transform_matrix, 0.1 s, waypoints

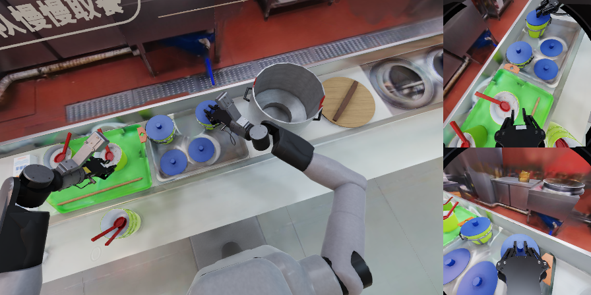R 606 -81 112, 80 46 -37, 50 -87 0, 19. L 499 323 118, 36 -29 -89, -85 -49 -19, 22. Camera 187 4 845, 32 -11 -94, -31 -95 0
right matrix: 0.321 0.501 0.804 0.606 0.191 -0.865 0.463 -0.081 0.928 0.005 -0.373 0.112; gripper: 0.019
left matrix: 0.384 -0.851 0.358 0.499 -0.823 -0.491 -0.285 0.323 0.419 -0.185 -0.889 0.118; gripper: 0.022

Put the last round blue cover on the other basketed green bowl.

right matrix: 0.323 0.501 0.803 0.606 0.191 -0.866 0.463 -0.081 0.927 0.004 -0.375 0.109; gripper: 0.036
left matrix: 0.389 -0.848 0.360 0.499 -0.821 -0.496 -0.283 0.324 0.419 -0.186 -0.889 0.119
